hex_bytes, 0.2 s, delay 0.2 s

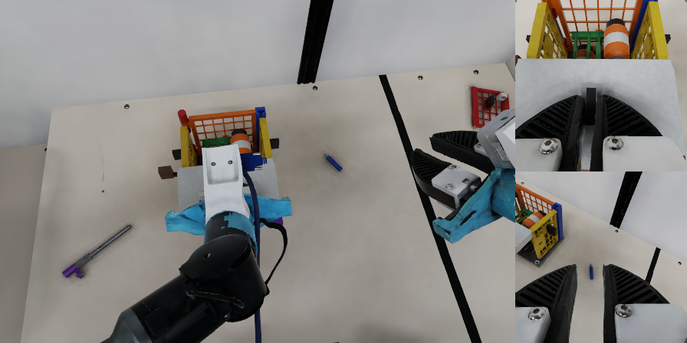R 217 394 207, -40 58 71, 80 -15 58, 22. L -46 525 207, -8 75 66, 99 0 12, 8. Camera 686, 0 91 42, 100 0 0

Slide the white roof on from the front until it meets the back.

800800800800800800CB4804801809800800800FFF
